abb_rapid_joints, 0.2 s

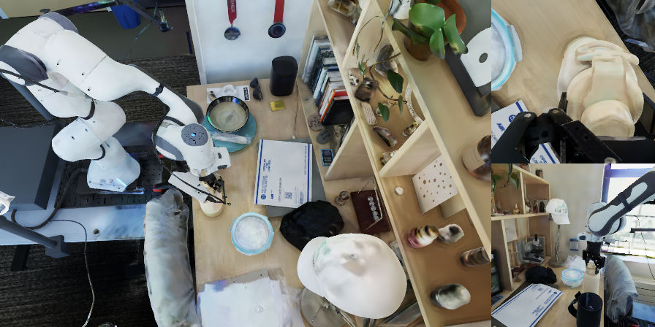R joints -48 -18 23 -148 8 132 -86, 378 -178 219, 0 0 -100, -80 59 0, 68. Camera 474 -630 1266, 4 45 -89, 100 -9 0
MoveAbsJ [-48.1,-18.0,23.3,-148.2,8.3,131.7,-86.3], vmax, fine, tool0;
g_MoveTo 68.4;

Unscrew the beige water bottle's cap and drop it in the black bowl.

MoveAbsJ [-42.7,-17.3,17.6,-148.1,6.7,132.0,-122.4], vmax, fine, tool0;
g_MoveTo 28.3;
